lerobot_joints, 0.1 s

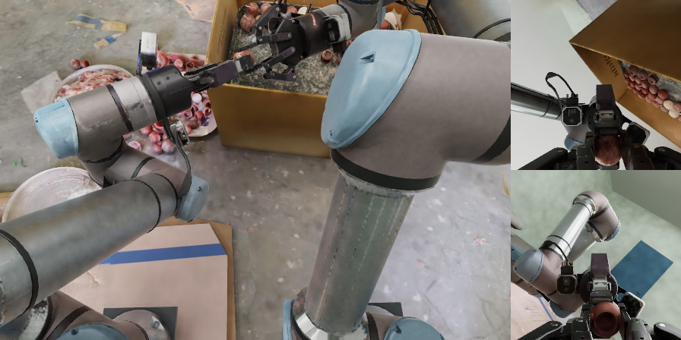R joints 81 -54 71 -4 -42 -54, 479 7 470, -52 84 14, 65 29 70, 31. L joints 64 -83 136 -223 -122 -39, 471 14 470, 53 -84 -14, 55 46 -70, 30. Camera 85 -2 900, 39 -1 -92, -2 -100 1
{"right_j1.pos": 80.8, "right_j2.pos": -53.7, "right_j3.pos": 70.6, "right_j4.pos": -4.2, "right_j5.pos": -42.1, "right_j6.pos": -53.8, "right_grip.pos": 36, "left_j1.pos": 63.8, "left_j2.pos": -83.4, "left_j3.pos": 136.4, "left_j4.pos": -223.1, "left_j5.pos": -121.6, "left_j6.pos": -38.7, "left_grip.pos": 34}

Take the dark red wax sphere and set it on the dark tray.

{"right_j1.pos": 80.8, "right_j2.pos": -53.7, "right_j3.pos": 70.7, "right_j4.pos": -4.2, "right_j5.pos": -42.1, "right_j6.pos": -53.8, "right_grip.pos": 0, "left_j1.pos": 63.9, "left_j2.pos": -83.8, "left_j3.pos": 136.5, "left_j4.pos": -222.4, "left_j5.pos": -121.7, "left_j6.pos": -38.9, "left_grip.pos": 65}
